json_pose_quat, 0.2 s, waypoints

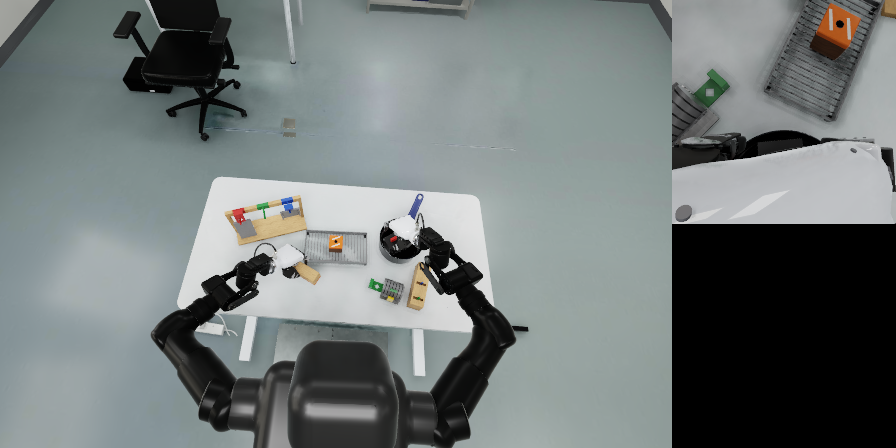R 524 -167 116, -14 48 -87, 89 44 10, 60, tips -52 97 196, -53 189 183, -63 128 153, -84 130 144, -104 131 134. L 410 142 27, -25 -54 -80, 89 -46 3, 41, tips 39 121 193, 43 186 194, 56 130 159, 76 134 150, 96 137 141. Camera 67 10 1147, 43 2 -90, 7 -100 2
{"right": {"position": [0.524, -0.167, 0.116], "rotation": [0.189, -0.499, -0.827, -0.177], "gripper": 0.060, "thumb": [-0.052, 0.097, 0.196], "index": [-0.053, 0.189, 0.183], "middle": [-0.063, 0.128, 0.153], "ring": [-0.084, 0.130, 0.144], "little": [-0.104, 0.131, 0.134]}, "left": {"position": [0.410, 0.142, 0.027], "rotation": [0.177, 0.815, 0.486, -0.261], "gripper": 0.041, "thumb": [0.039, 0.121, 0.193], "index": [0.043, 0.186, 0.194], "middle": [0.056, 0.130, 0.159], "ring": [0.076, 0.134, 0.150], "little": [0.096, 0.137, 0.141]}}

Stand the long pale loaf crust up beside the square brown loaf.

{"right": {"position": [0.514, -0.159, 0.111], "rotation": [0.217, -0.500, -0.809, -0.222], "gripper": 0.065, "thumb": [-0.052, 0.098, 0.196], "index": [-0.054, 0.188, 0.184]}, "left": {"position": [0.413, 0.131, 0.033], "rotation": [0.204, 0.802, 0.489, -0.277], "gripper": 0.000, "thumb": [0.039, 0.120, 0.193], "index": [0.043, 0.187, 0.193]}}
